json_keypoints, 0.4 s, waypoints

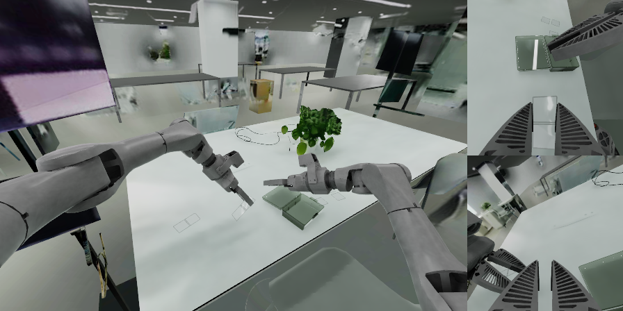R 657 -125 183, 56 67 -50, 49 -74 -45, 24. L 620 -33 128, 7 -56 -82, -86 -45 24, 44. Base. Camera 45 24 671, 87 -1 -50, -1 -100 0
{"right": {"points": [589.9, -204.7, 242.8, 645.8, -108.4, 193.1, 667.3, -140.8, 173.5]}, "left": {"points": [611.8, 34.1, 226.6, 592.4, -47.8, 135.3, 647.5, -19.2, 120.3]}, "base": [0.0, 0.0, 0.000]}

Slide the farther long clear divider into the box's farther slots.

{"right": {"points": [589.8, -204.7, 242.8, 645.7, -108.3, 193.1, 667.3, -140.9, 173.4]}, "left": {"points": [651.3, 61.3, 242.3, 654.9, -44.3, 177.4, 695.2, -6.4, 148.1]}}
